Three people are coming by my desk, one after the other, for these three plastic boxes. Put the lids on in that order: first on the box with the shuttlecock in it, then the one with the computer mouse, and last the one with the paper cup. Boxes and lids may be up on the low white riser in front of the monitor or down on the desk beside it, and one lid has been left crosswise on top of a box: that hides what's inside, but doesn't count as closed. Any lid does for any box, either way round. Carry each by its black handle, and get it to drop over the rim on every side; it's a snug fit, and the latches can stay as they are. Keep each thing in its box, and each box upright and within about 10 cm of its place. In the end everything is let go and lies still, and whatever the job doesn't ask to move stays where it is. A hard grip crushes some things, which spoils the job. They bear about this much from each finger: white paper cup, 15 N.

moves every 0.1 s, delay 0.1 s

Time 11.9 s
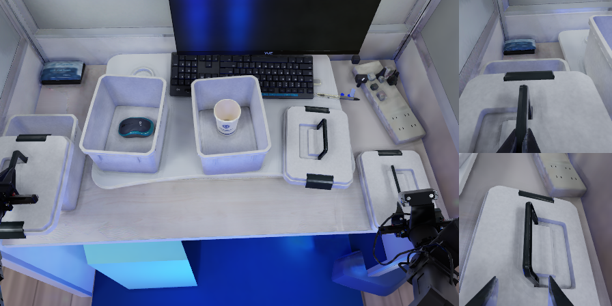C561 R614705330509550586596473506036 L387679334499532595600498502007

R500516528 L496494545505499505494
R506514523502502499500 L496495540505499505494
R514511518502503499500 L495496532505499505494
R513508515502503499500 L496500521504499504494
R510507512 L497504513503499502494
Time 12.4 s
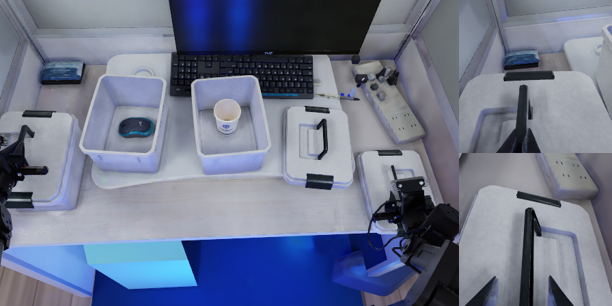C561 R616713340509550586596472506036 L386680351497529596600504502007

R508503507501501499482 L498505507
R509499503500501499482 L498506504
R506498501500501499473 L496504505
R503501500500501500481 L493501507
R501501499500501500492 L492498507
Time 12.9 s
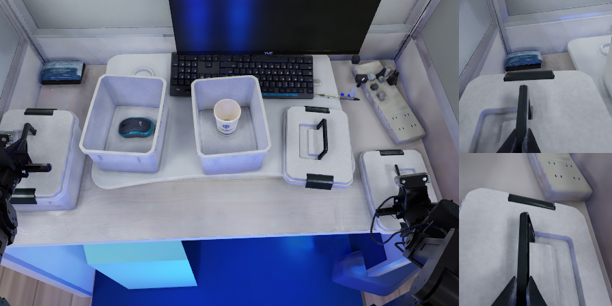C561 R619713343511549586596471504008 L385683354496527596600505502007

R500503499499500501493 L493497506
R499497499499500501493 L494498505500500499494
R499492499 L494500503499500498494
R499482499 L495502501498499498494
R499472500 L496504500498499498494
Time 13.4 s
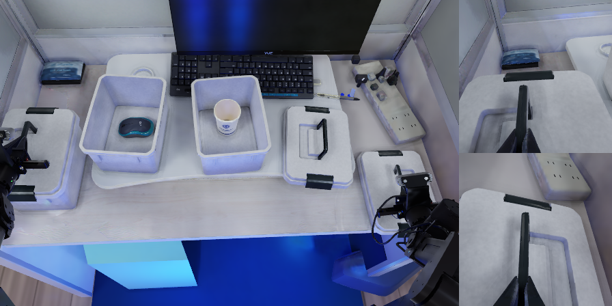C561 R619712342510551585596473505007 L384685356499529596600501500007

R499465501 L497504499498498498494
R499465501 L498504499499499498494
R498473501 L499502499
R498480501501499499494
R500488501
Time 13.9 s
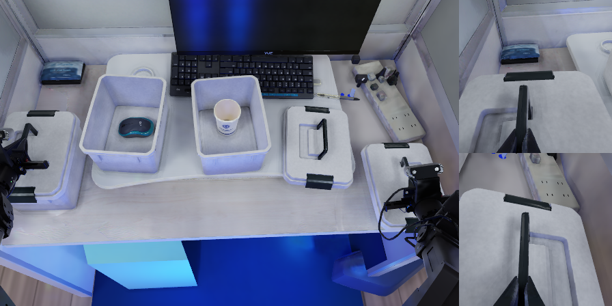C561 R618700342510552585596473505007 L384686356499531595600499501007

R501491502
R501492502503499498494
R501492503503499498494
R501492503503499498494
R501492503503499498494
R501492503503499498494
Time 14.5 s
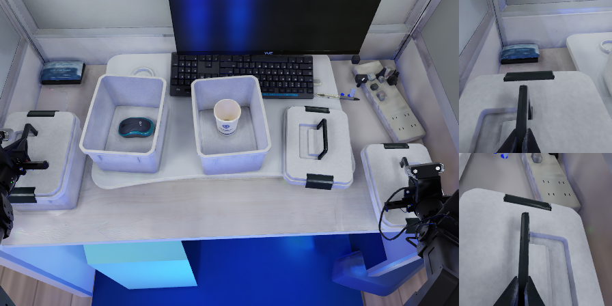C561 R617699341510552585596474505007 L384686356499531595600498501007

R501494503
R501497502
hold
hold
hold
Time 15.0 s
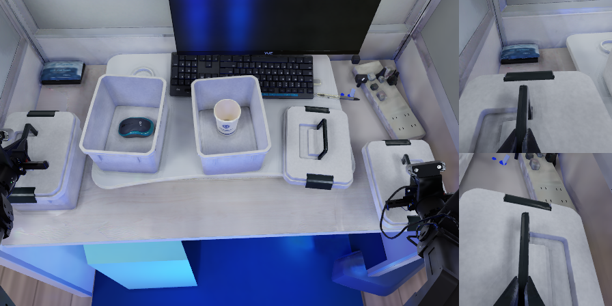C561 R618697342510550586596472505007 L384686356499531595600498501007

hold
R496488499500499500494 L499500500500499500530
R492476498500497500494 L499500501500499500530
R482458497500494500494 L501497497499500500521
R474450495498491501494 L503495494
R458451494497485502494 L507485489499503500500
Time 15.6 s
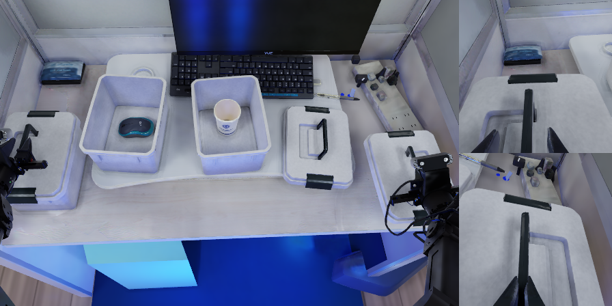C561 R614684342507548588595470509007 L383685356498530595600499503035

R447458493497481502494 L511479486499506500500
R435472493496476503494 L526473485499513502500
R429480495496473502494 L540472485498520504500
R425489496496471502494 L556475489499528506500
R424492495497471501494 L566479492499532507500
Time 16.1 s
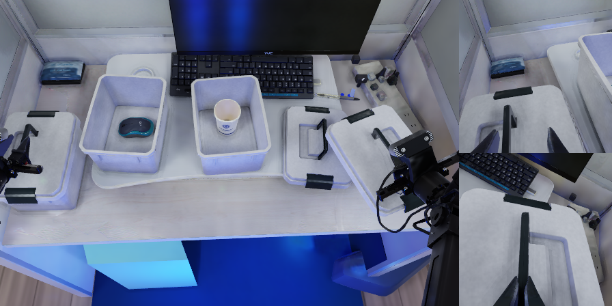C561 R587664341475548584586470542007 L392671350513529595599504485035

R424495495497471501494 L571484492498534507500
R425496496498471501494 L571484490499533508500
R426499497498471501494 L571487487499531507500
R426499496497472500494 L570487485499530507500
R426498495498472500494 L570487484499530507500
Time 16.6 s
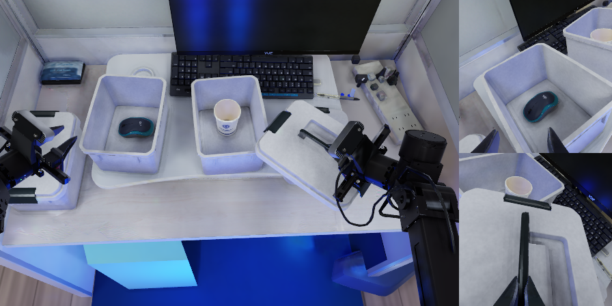C561 R551660340439549562556470578007 L424661347554532578578517439035

R426499495498472500494 L569487484499530507500
R427499494498473500494 L568489484498529507500
R428499493498473500494 L568488483499530507500
R437499493497476500494 L566488483499530507500
R447500493497479500494 L564489483498530507500
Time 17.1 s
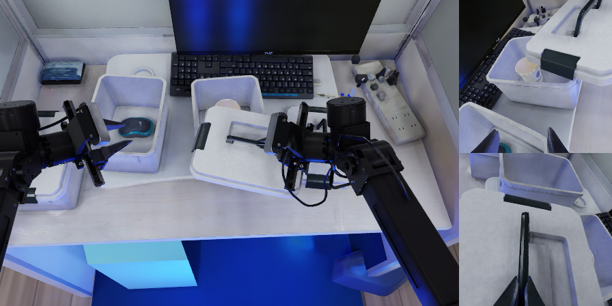C561 R515658340418549530516470594007 L457652342579540546538527412035

R464501493497486500494 L554492485497525506500
R475501493497490500494 L544495486497521505500
R488501494497494500494 L528497489498515504500
R495502494497496500494 L518500490497510503500
R499503494497498500494 L509501492497505502500
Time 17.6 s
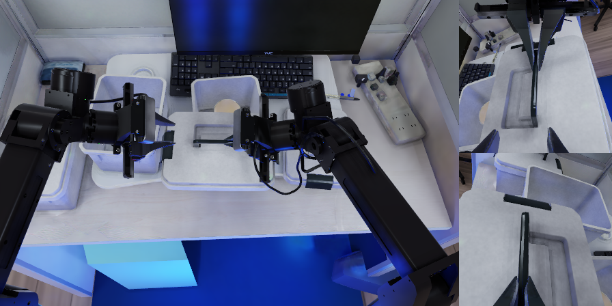C561 R502657339415550515500470595007 L479646339587546519504530405035

R499503495 L504502493497503501500
R499503495 L501503495497501500500
R499502495 L501503496497501500500
R499503495 L501503496
R499502497 L502502495
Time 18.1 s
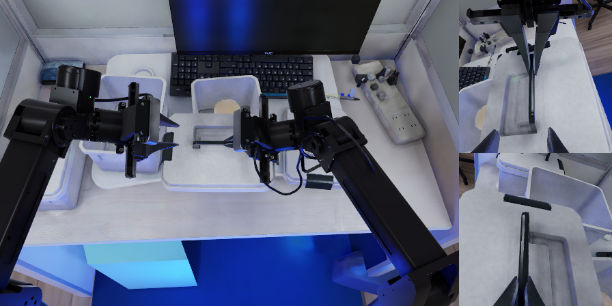C561 R502658339414550514499471596007 L480646338587547516501530405035

R500501498 L502502496
L501501497
L501501498
hold
hold
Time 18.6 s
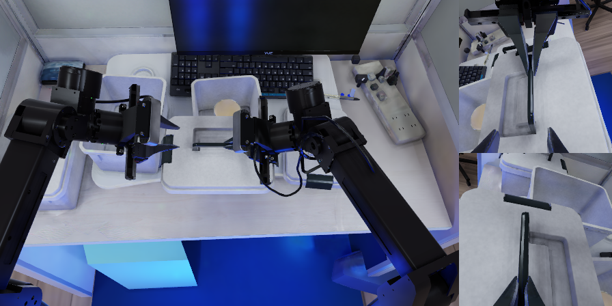C561 R502658338414550513498472596007 L481647337586548515501528404035

hold
L507506502
L514512504
L523519508
L528525512
L528525513
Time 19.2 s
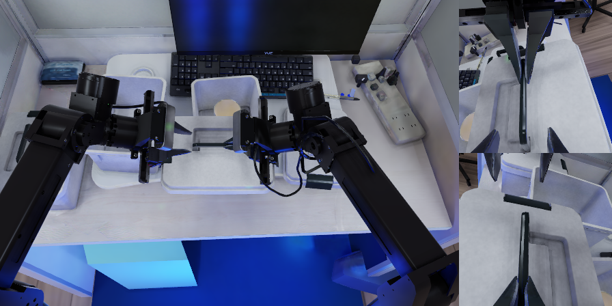C561 R502658338414550513498472596007 L488653338587547512499527404035

L524521513502497501500
L516514510502497501489
L511509509501498501489
L505504507501498501470
L501501505501498501475
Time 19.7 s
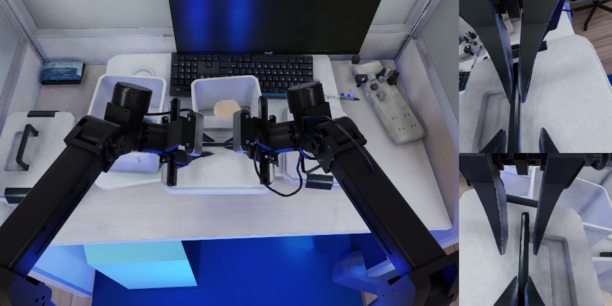C561 R502658338414550513498472596007 L497662341587548513499527404018

L499498503501498500489
L499499502501499500494
L499499502501499500494
L499499501501499500494
L499499501
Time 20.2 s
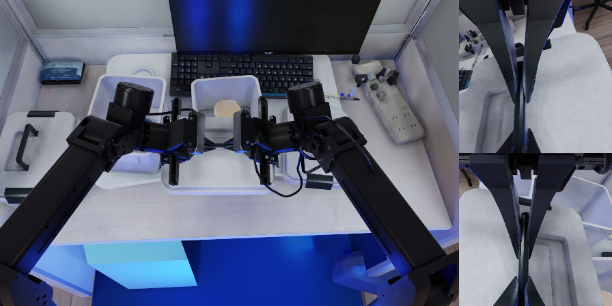C561 R502658338414550512498473596007 L497662341587548513500527404007

hold
hold
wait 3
R500501500500500499530
R500501500500500499530
R500501500500500499521 L501498500
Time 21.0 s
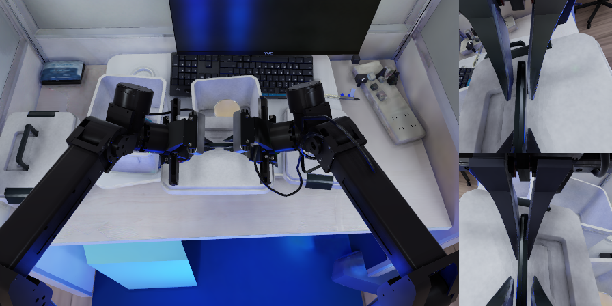C561 R502657338414549513498471596023 L497662342586549515501527404007

R500503499 L502496500
R500503499 L502496500
R500503500 L502496500
R501503500 L502496500
R504498500499501499500 L501497500
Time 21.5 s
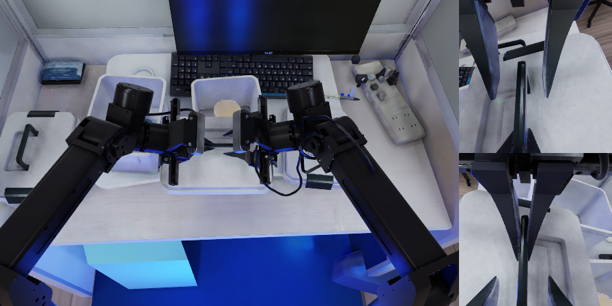C561 R502657338414550513498471596035 L497662342586549515501527404007

R507494499499502500500
R517489502498507501500
R525485503498512501500
R535489510496521502500
R541494516494529502500
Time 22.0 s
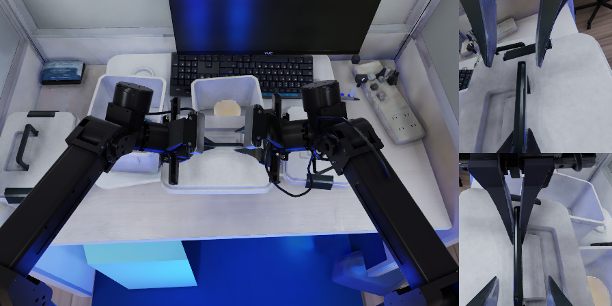C561 R509653339416549521508473596035 L497662342586548514501528404007

R545501521493533503500 L493501501500494500494
R547505523493535504500 L486501503500488500494
R548514523493536505500 L473501507500477501494
R548519523494537505500 L465500511501469501494
R548525522495537504500 L459500513501464500494
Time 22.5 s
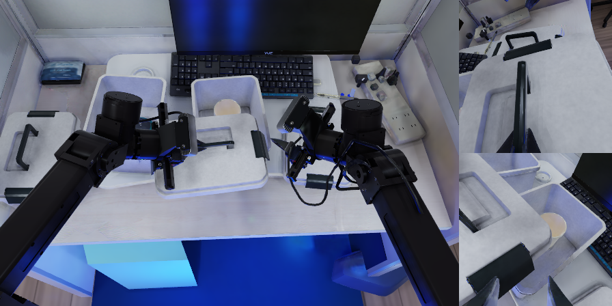C561 R530658347435551556557484581035 L490663342582549529518527405007

R549529521495536504500 L456499515501462500494
R548532519495536504500 L454499515501460500494
R546532518496537504500 L452500515501460500494
R543531516496537504500 L452500514501460499494
R542531516497536505500 L451500513502460499494
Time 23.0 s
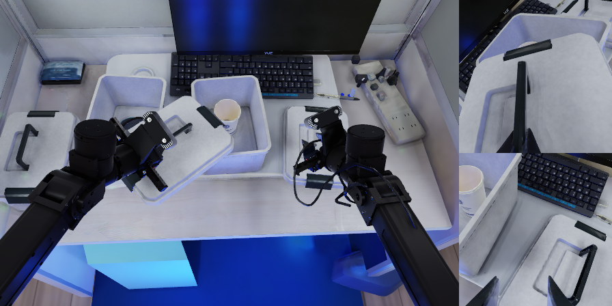C561 R551675355472557577592493538035 L470664345553550569566527430007

R536529514497532504500 L451500512502460500494
R530524511498528504500 L450501511502459500494
R522514508499520503500 L454501509502463500494
R516510506500514502500 L459500507502468500494
R509504504501508501500 L469500505502476501494
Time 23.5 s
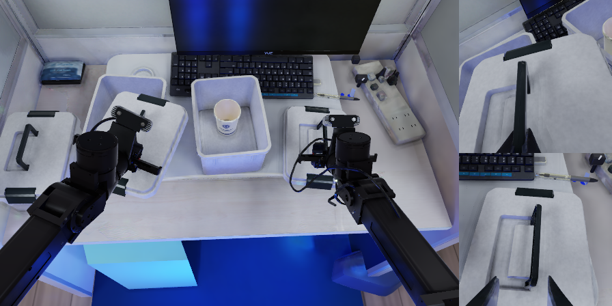C561 R565687360503562578600498498035 L451665349509549587593527475007

R506500503502505500500 L476500503501482501494
R503498502 L485497502501489501494
R502499502 L489497501502493502494
R502499502 L491497501502494502494
R503499502 L491497501502494502494
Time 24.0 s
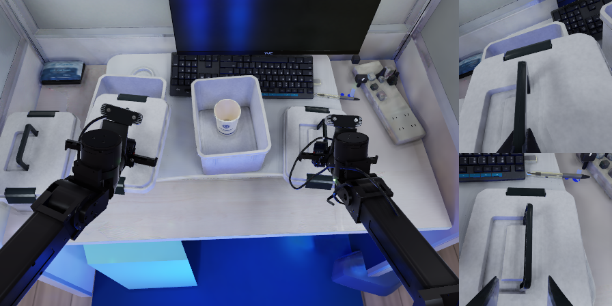C561 R566688361506562578600499494035 L446666350496549587596526489007

R502500501 L491497501502495502494
L492498501502495502494
L494498501501496502494
L496499500
hold
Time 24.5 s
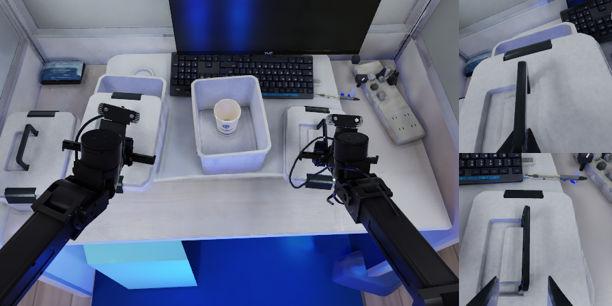C561 R567688361507561579600498492035 L444665350492548587596528494007

hold
hold
hold
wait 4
R500505509 L501500511501500501494
R499511518 L501499523
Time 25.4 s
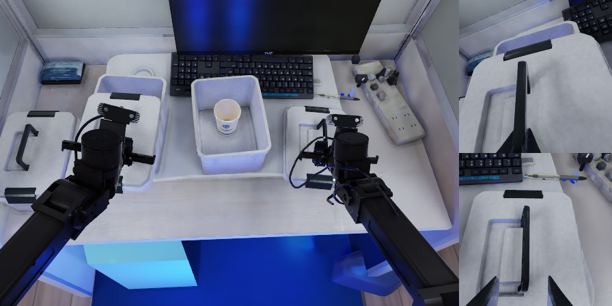C561 R567688361507561579600498492035 L444665350491548587596528495007

R502514524 L501499537503500503494
R506512527 L502498545505501503494
R501513524 L503500541505502503494
R493514520 L503500533505502504494
R490511516501498500489 L503503520504502502494
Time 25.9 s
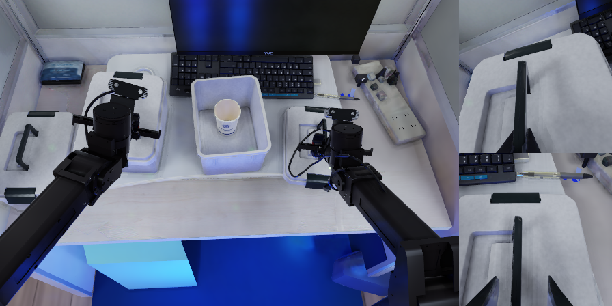C561 R569697372508562578600499490035 L444667367487545589594533497007

R492508513501499500489 L501507512
R495502508501499500470 L499508507
R497498504501499500475 L500510504
R497496502501499500489 L498507505
R498497502501500500494 L495503507
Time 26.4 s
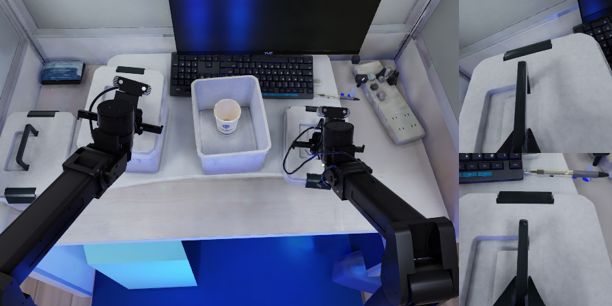C561 R567701375507562578600499492007 L444670372487542590594534498007

R499489501501499500494 L494502508
R499481501501499500494 L495499507
R498466499 L496500505499501499494
R498453498502498500494 L498501504499501498494
R497458497502497500494 L500505501498501497494
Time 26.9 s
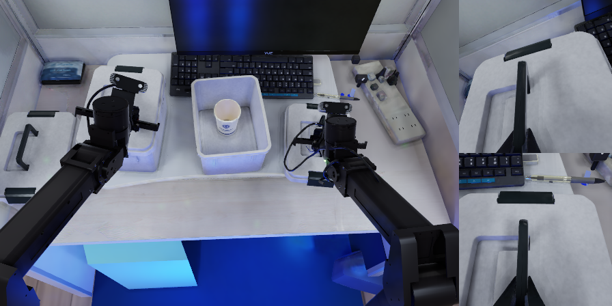C561 R566694375507563577600499492007 L442671375488543589594533496007

R496469496501497500494 L501507500497501496494
R498486497 L502506499497501496494
R498492498 L503506498498501496494
R498493500 L503504499498501497494
R498492501 L502504499
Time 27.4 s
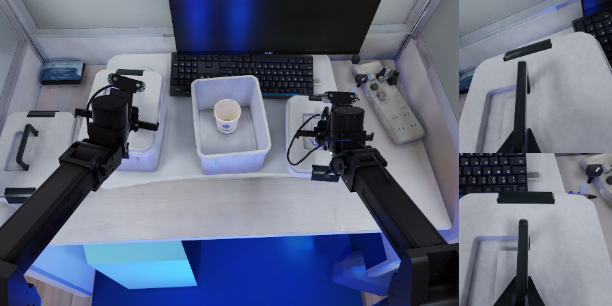C561 R566686374506563577600499494007 L442673375490547588596529496007

R499492501 L502503499
R499492501 L502502499
R499493501 L502503499
R499495501 L502503499
R499498501 L502502500
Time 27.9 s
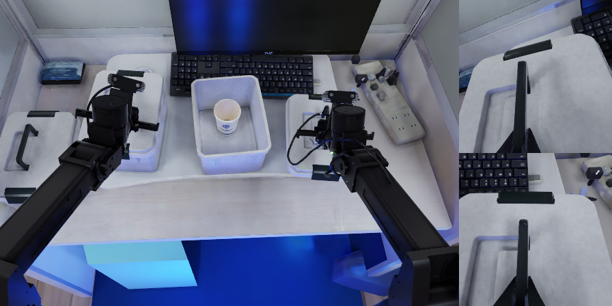C561 R565684374505562578600499495007 L442674374490547588596528496007

L502502500
L502501500
L501501500
hold
hold
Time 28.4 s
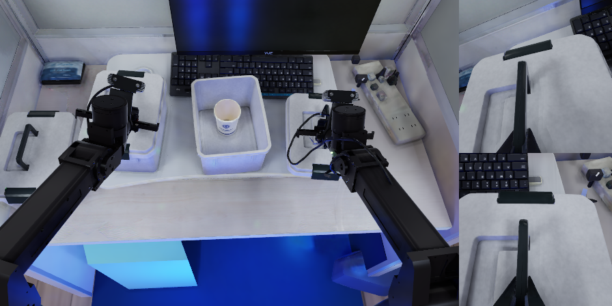C561 R565684374505562578600499495007 L442674374491548587596528495007

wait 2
R497488497500498500494 L501501500500501500530
R494477494500496500494 L501501500500501500530
R486460488500493500494 L500496497500500501521
R479453483499492500494 L499492494
R468462480497493500494 L498481490
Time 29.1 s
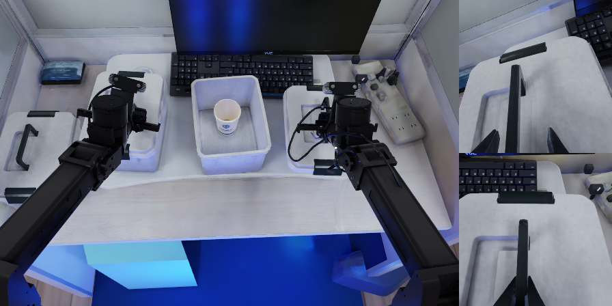C561 R562672372500560580600499501007 L443673374493548588596527493035

R461475479496494500494 L496473488
R450493478495496499494 L496475485
R442500478496499499494 L497482482
R437505479498500500494 L501491472
R439509481498501500494 L504495464
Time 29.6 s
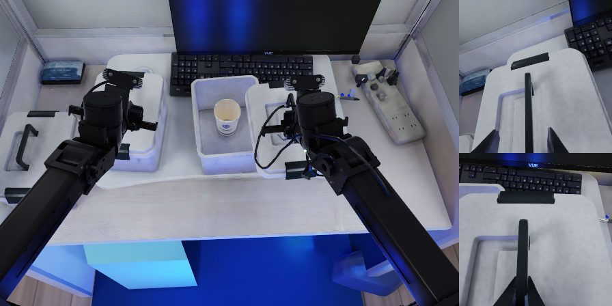C561 R535660363491561579599499513007 L444663368493547588596527493035

R449509485498502499494 L502498469
R458507487498502499494 L498498478499497501500
R474506492 L495500488499497501500
R484506495499502499494 L495502495
R496505498499503498494 L495504498
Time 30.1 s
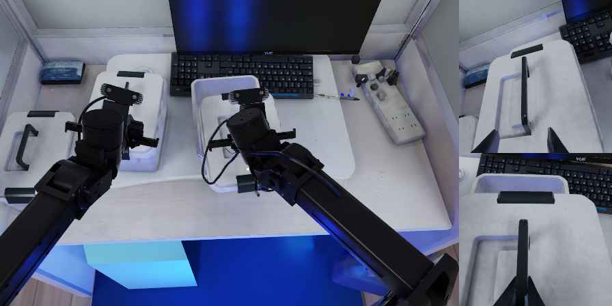C561 R511662356488562578599500516007 L446660357493547588596527493035

R502504500499503498494 L495504498
R505504501499503498494 L496503498
R504504501499502498494 L496503499
R504505501 L497502499
R504505500 L498501499
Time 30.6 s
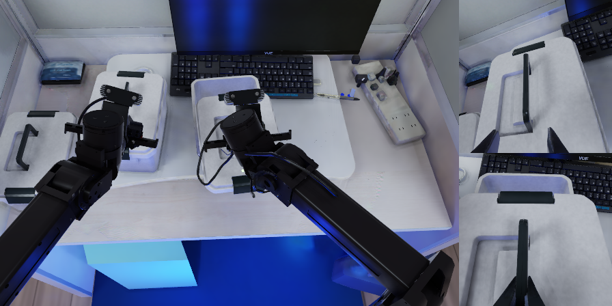C561 R510662356488562578599500515007 L445661357492547588596528494035

R504504500
R503502500
R502502500
hold
hold
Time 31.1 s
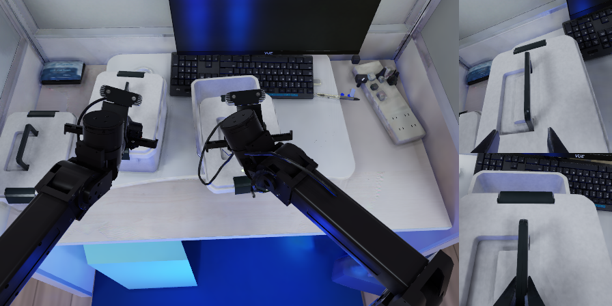C561 R511663356490562577599498514007 L445661357491547588596528494035

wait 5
R497499512501500501494
R495498523501500502494
R491497537502500504494
R488495545503499506494
R487497540504498506494
R489498531504498506494
